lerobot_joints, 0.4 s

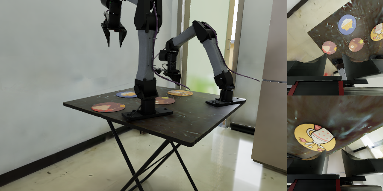R joints 12 119 93 -65 0 -55, 366 -179 51, -2 0 -100, 92 -39 -2, 56. L joints 12 87 110 -88 8 15, 279 275 296, 43 -4 -90, -9 -100 1, 56. Camera -736 627 289, 87 -44 -23, -45 -89 1
{"right_j1.pos": 12.3, "right_j2.pos": 119.1, "right_j3.pos": 92.6, "right_j4.pos": -64.8, "right_j5.pos": -0.4, "right_j6.pos": -54.7, "right_grip.pos": 65, "left_j1.pos": 12.1, "left_j2.pos": 87.2, "left_j3.pos": 109.6, "left_j4.pos": -87.7, "left_j5.pos": 7.5, "left_j6.pos": 15.2, "left_grip.pos": 64}

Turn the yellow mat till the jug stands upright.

{"right_j1.pos": 13.0, "right_j2.pos": 119.7, "right_j3.pos": 92.2, "right_j4.pos": -64.5, "right_j5.pos": 0.1, "right_j6.pos": -55.0, "right_grip.pos": 64, "left_j1.pos": 10.6, "left_j2.pos": 86.5, "left_j3.pos": 110.2, "left_j4.pos": -88.2, "left_j5.pos": 5.0, "left_j6.pos": 9.4, "left_grip.pos": 65}
